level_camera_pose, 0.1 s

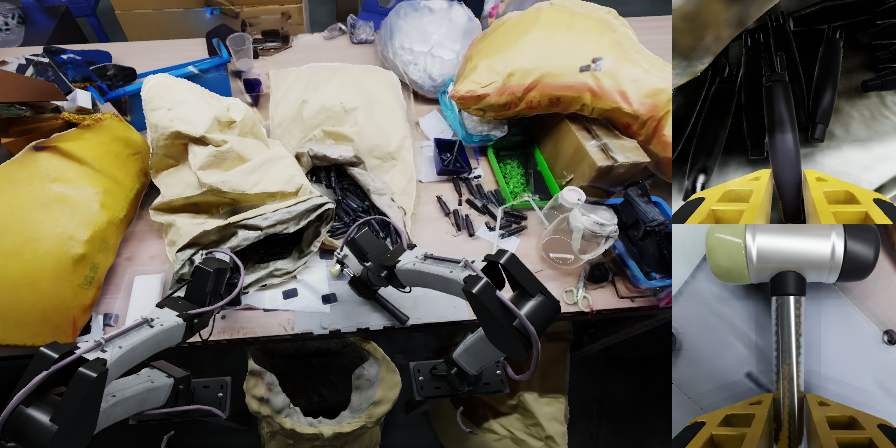R 60 896 373, -24 94 23, 68 0 74, 14. L -268 883 371, 4 77 64, 100 -6 1, 14. Camera 922, 0 85 52, 100 0 0
R515724343476594523568500574014 L433721343504577564600494501014

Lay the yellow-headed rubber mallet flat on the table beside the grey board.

R521713344471591530572499570000 L437714335507574567600495496000
